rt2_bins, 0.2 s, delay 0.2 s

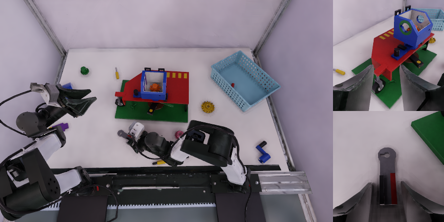R 202 138 18, 48 83 -28, 87 -50 0, 43. L 292 262 249, 62 -77 14, -78 -62 0, 36. Camera -89 -10 837, 47 -2 -88, -2 -100 1

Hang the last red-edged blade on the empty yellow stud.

0 128 128 128 128 128 128 124 128 128 128 128 128 128 147
